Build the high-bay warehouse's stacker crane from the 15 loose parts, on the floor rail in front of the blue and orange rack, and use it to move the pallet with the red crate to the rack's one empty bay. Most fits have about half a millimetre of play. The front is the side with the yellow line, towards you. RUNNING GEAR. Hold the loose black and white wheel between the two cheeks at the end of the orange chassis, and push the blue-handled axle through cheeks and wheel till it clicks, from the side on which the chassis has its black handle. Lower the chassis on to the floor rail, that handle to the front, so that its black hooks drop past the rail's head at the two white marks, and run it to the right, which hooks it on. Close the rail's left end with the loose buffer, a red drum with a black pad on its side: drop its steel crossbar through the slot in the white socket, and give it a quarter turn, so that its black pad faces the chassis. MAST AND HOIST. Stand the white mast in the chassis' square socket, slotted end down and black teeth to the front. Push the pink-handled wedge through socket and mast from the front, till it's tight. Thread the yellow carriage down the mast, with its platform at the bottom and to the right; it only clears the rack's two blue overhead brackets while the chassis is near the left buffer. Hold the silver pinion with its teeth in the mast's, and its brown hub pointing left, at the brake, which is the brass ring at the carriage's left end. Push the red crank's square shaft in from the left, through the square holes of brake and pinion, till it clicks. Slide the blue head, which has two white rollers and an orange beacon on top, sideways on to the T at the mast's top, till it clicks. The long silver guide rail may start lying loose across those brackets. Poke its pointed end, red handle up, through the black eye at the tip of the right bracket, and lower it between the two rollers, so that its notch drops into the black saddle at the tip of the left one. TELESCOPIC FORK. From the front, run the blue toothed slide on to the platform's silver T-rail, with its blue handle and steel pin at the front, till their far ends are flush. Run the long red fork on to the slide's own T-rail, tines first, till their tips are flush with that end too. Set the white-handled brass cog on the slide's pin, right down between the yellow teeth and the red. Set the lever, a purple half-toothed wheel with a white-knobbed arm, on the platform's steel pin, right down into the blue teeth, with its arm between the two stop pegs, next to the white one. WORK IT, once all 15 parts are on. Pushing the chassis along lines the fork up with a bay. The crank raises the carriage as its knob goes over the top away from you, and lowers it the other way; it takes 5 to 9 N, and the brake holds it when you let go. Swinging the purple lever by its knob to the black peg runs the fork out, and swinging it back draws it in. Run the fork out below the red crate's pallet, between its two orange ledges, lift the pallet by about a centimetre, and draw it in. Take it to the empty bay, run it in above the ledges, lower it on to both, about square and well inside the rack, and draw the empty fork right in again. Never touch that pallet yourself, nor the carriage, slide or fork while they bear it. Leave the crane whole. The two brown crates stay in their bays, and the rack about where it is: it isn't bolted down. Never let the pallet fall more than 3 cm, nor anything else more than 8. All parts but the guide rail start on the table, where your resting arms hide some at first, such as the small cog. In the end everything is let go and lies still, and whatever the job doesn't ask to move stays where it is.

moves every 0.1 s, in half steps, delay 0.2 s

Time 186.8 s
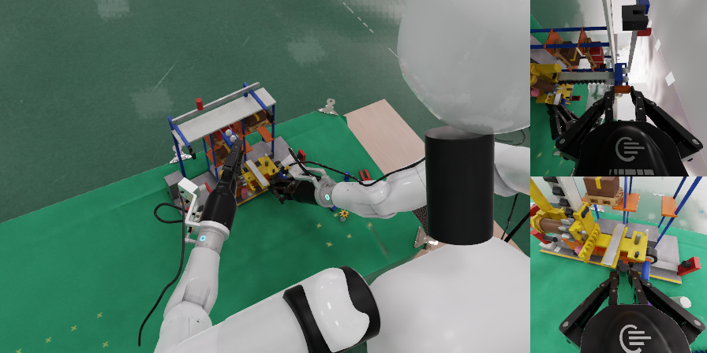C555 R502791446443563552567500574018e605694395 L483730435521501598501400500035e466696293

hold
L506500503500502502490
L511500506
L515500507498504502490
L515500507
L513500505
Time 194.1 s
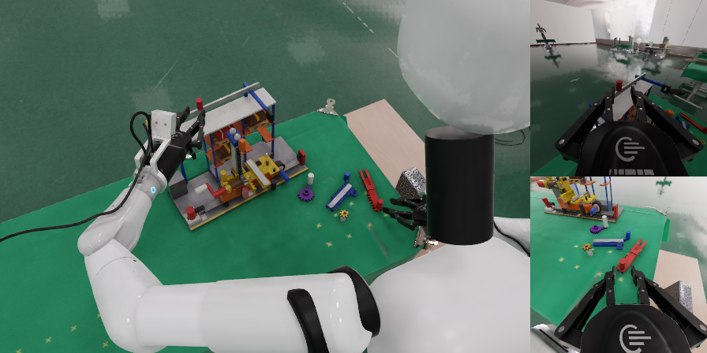C555 R587791428435552555564500577035e665685374 L457714449529517594596497471036e452678309

L498504510501500506500
L501502504
hold
hold
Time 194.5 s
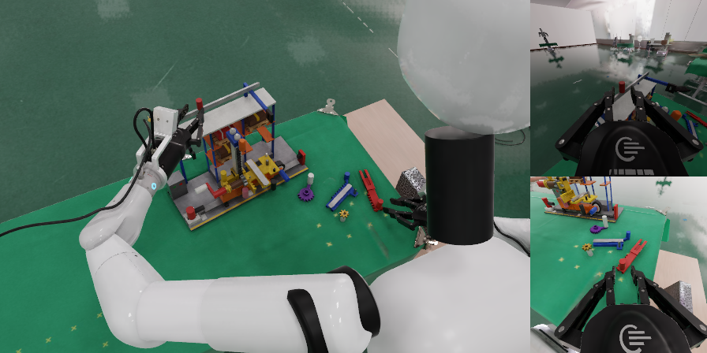C555 R587791428435552555564500577035e665685374 L456714451528518594596502471036e452678311

hold
hold
R485512514 L506506522
R471524525 L512508543
R465522526 L520506544
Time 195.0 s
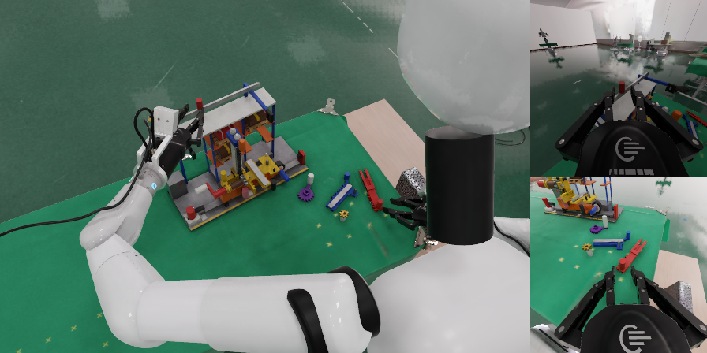C555 R587791428435552555564500577035e665686374 L456715452528518594596502472036e453678312

R472516521 L520504534
R486508512500500500465 L509504516500502500464
R493502505500500500465 L507500505500502500464
R496500501500500500476 L502500500500502500475
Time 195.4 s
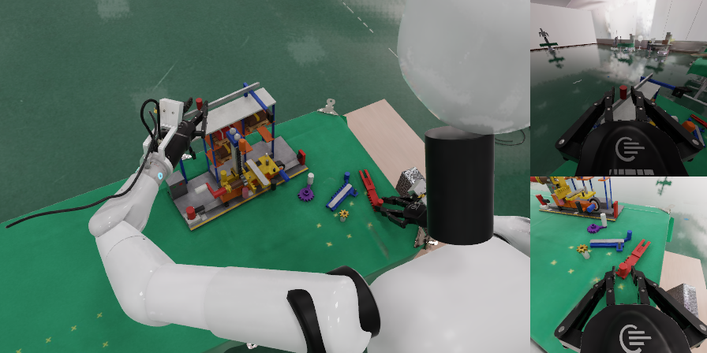C555 R582795432435552555564500577030e661689375 L458716459528518594596502472031e455678320

R498500502500500500485 L502500500500500500485
R498500502500500500485 L502500500500500500485
R498500502500500500485 L502500500500500500485
R498488500 L498492498
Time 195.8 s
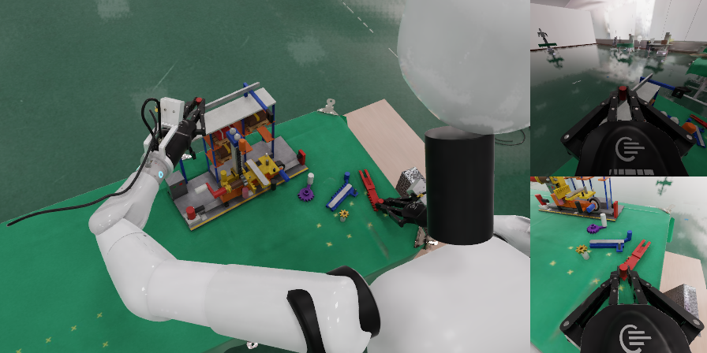C555 R582795432435552555564500577016e661689375 L458716459528518594596502471016e456678321

R498476500 L503486496
R501452504 L502470490
R504434509 L502460488
R506454509 L500472492
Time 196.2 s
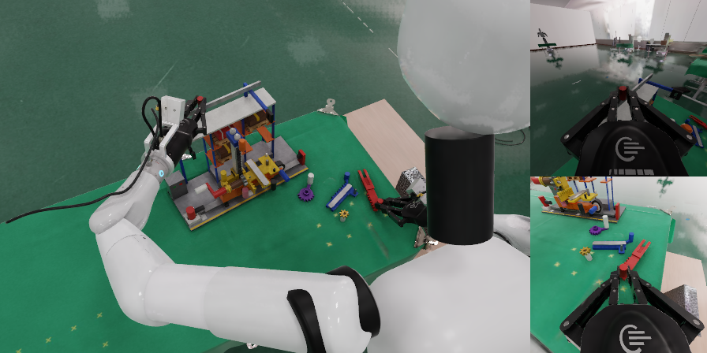C555 R581793431434553554563500577016e662687376 L459714459528518594596501471016e455678319

R508484510 L497492495
R503500505 L498504498
hold
R501498504
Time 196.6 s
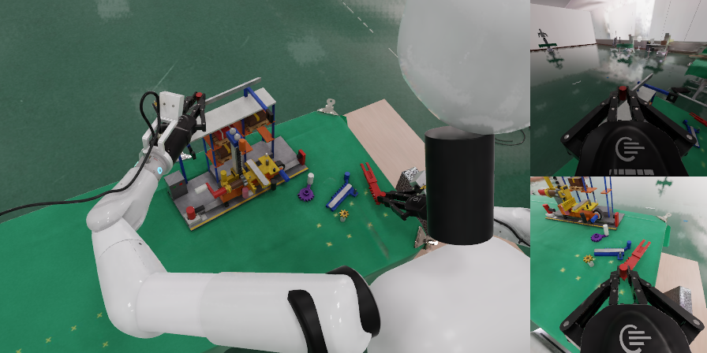C555 R581786432435553554564500577016e666681378 L459710457528518594596502471016e452676314

R502498502
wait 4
R471496491500492502490 L496498477498500502490
R443492479500484502490 L493500452495500505490
R426488474500480502490 L487504439493500507490
R447492480500486502490 L490504457495500505490
R449492480502486502490 L495506460497500506490
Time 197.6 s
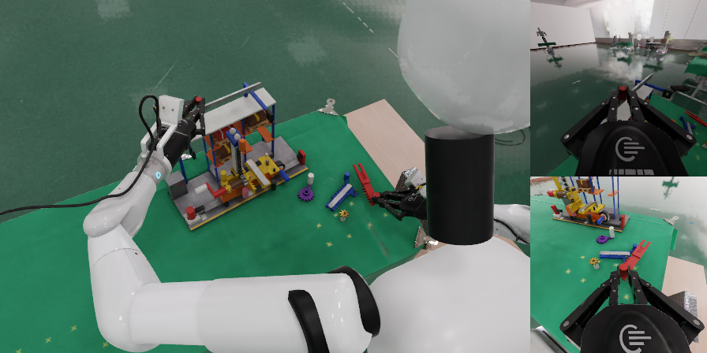C555 R575785430431552550559500581016e665681379 L459709452528520594596502471016e450674308

R440494474500482502490 L503508454497500506490
R426492472500480502490 L500508445495498505490
R448492482500486500490 L496504465
R447496478500486500490 L504508470499500504490
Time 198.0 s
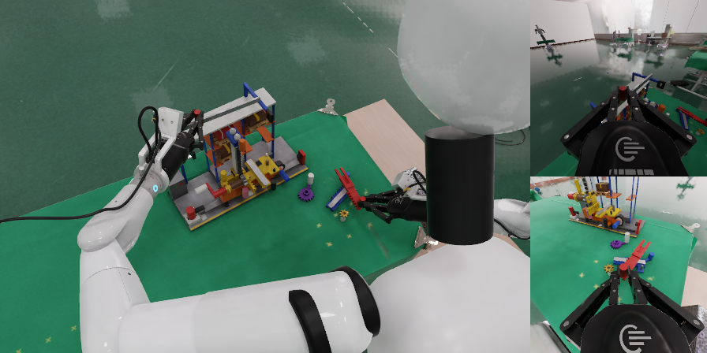C555 R564783426425551542550501587016e663681382 L459711442528524593595505470016e448671298

R438500474500484500490 L512512468
R422498469500482502490 L516516460498500502490
R447498480500488502490 L507510475
R449502478500488500490 L507508493
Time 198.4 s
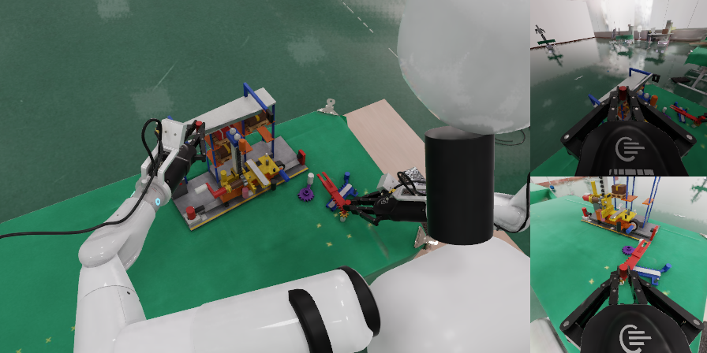C555 R553782422421551535541501591016e659682386 L461713435527526593595507470016e447670291

R442510475500486498490 L511512504
R424510470500484500490 L517516507
R449506480500488500490 L513510507
R451510481500488500490 L507502505
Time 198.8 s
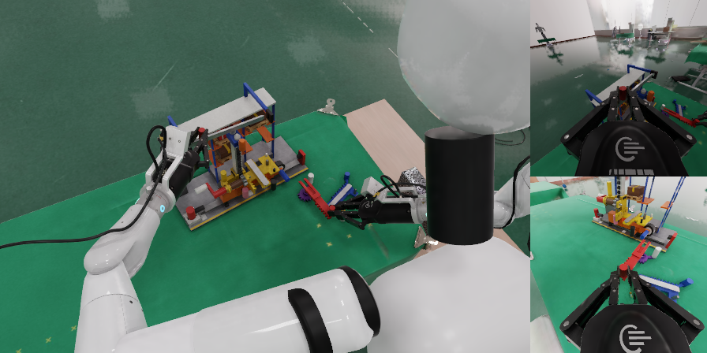C555 R541783418418551528532500595016e654684389 L462715433526527593595507471016e448670288

R441516477500488498490 L502500502
R424516470500486498490e455522510
R447508478498490500490
R452512483500490500490
